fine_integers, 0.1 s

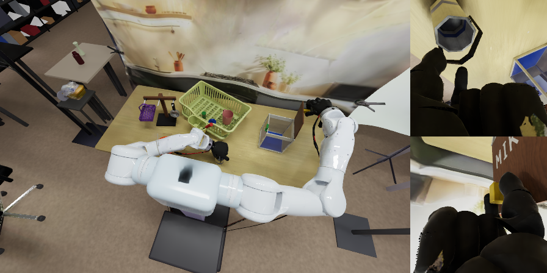R 568 -497 344, 30 50 -82, -95 27 -18, 14, tips 19 -126 205, 13 -158 186, -4 -126 111, 10 -126 101, 20 -115 89. L 286 -92 107, -25 -9 -96, 26 -96 2, 26, tips 10 138 196, 16 169 187, -1 135 104, 16 126 89, 28 121 85. Camera -138 -92 1042, 50 12 -86, 24 -97 0
56763,-49693,34361,-15960,19888,2826,1395,1924,-12581,20468,1333,-15769,18604,-437,-12567,11067,978,-12622,10127,1986,-11546,8909,28584,-9151,10713,30365,4049,-4012,2598,1023,13834,19619,1647,16874,18741,-127,13464,10412,1591,12612,8863,2846,12143,8492

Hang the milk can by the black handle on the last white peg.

56912,-46835,33739,-16717,20548,1684,0,1882,-12598,20479,1328,-15785,18615,-445,-12571,11061,977,-12622,10126,1987,-11545,8909,28250,-9241,9691,30327,4075,-4047,2975,1102,13909,19572,1649,16871,18739,-128,13464,10412,1590,12613,8862,2845,12144,8490
